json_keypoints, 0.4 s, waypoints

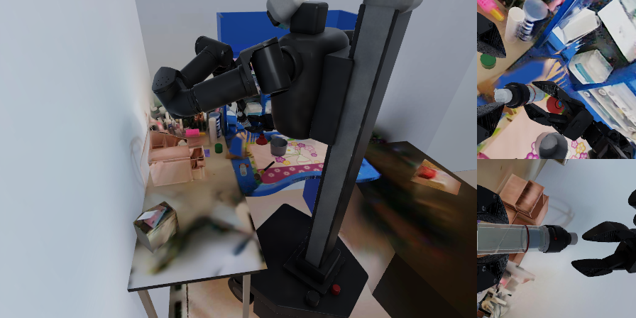R 341 -76 159, 43 89 12, 77 -43 47, 38. L 341 -7 273, 19 -50 -84, -98 -8 -17, 57. Camera -418 845 795, 54 -61 -58, -75 -66 0
{"right": {"points": [289.5, -183.8, 143.8, 318.7, -63.9, 145.3, 363.3, -89.1, 172.3]}, "left": {"points": [318.3, 53.3, 374.2, 303.3, -10.0, 266.2, 379.3, -3.6, 279.7]}}

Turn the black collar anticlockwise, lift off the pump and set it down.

{"right": {"points": [289.4, -183.8, 143.7, 333.3, -72.2, 154.0, 348.7, -80.9, 163.3]}, "left": {"points": [289.9, 53.1, 369.4, 275.0, -9.8, 261.1, 350.7, -11.1, 279.3]}}
